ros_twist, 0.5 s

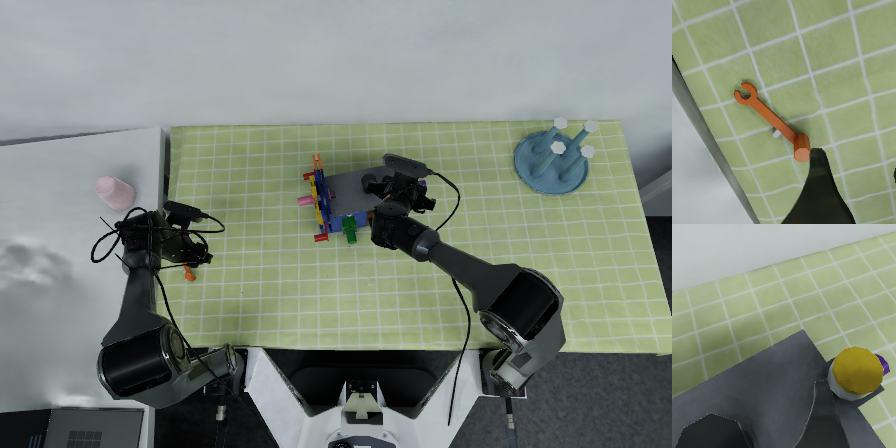R 386 -108 151, 67 -24 -70, -34 -94 -1, 41. L 239 376 111, 5 1 -100, -29 -96 -2, 42. Camera -4 -1 999, 33 5 -94, 0 -100 -6

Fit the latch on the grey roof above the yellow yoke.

right_twist: {linear: {x: 0.000, y: 0.000, z: 0.000}, angular: {x: 0.00, y: 0.00, z: 0.00}}
right_gripper: {position: 0.041}
left_twist: {linear: {x: -0.035, y: 0.035, z: -0.030}, angular: {x: -0.01, y: 0.05, z: 0.03}}
left_gripper: {position: 0.042}
